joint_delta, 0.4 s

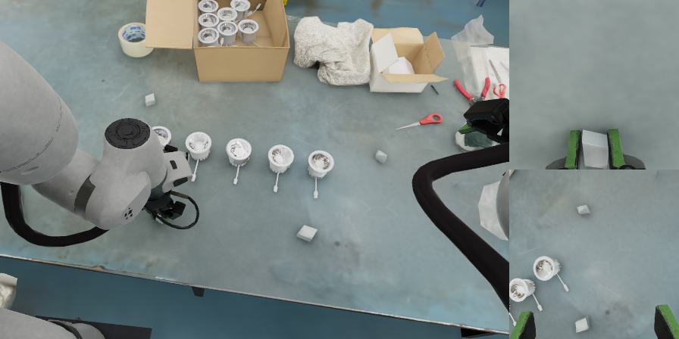R joints -3 -64 -6 -161 -4 126 35, 344 -362 392, 47 -2 -88, -56 -78 -28, 86. L joints -9 5 -8 -166 5 170 -9, 323 198 16, 0 0 -100, -20 -98 0, 19. Camera 4 0 848, 49 -1 -87, 9 -99 7

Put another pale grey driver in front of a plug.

L491372485487414385560481
